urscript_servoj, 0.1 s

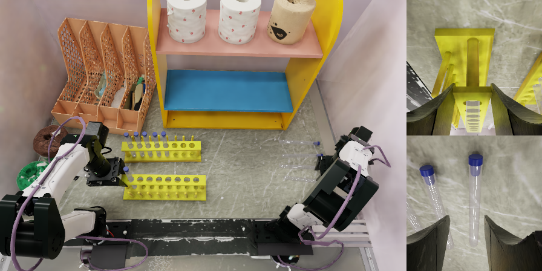R joints -41 80 49 -47 6 54, 188 -458 61, 8 -20 -98, -99 11 -10, 37. L joints -6 67 41 -64 7 -94, 162 234 78, -1 -13 -99, 100 -2 0, 37. Camera -187 2 942, 52 -4 -85, -2 -100 4
servoj([-0.7186, 1.4040, 0.8492, -0.8266, 0.1104, 0.9511]) # right
rq_move(150) # right
servoj([-0.1034, 1.1667, 0.7186, -1.1133, 0.1280, -1.6381]) # left
rq_move(151) # left

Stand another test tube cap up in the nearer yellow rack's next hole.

servoj([-0.7287, 1.4048, 0.8479, -0.8410, 0.1239, 0.9555]) # right
rq_move(149) # right
rq_move(205) # left
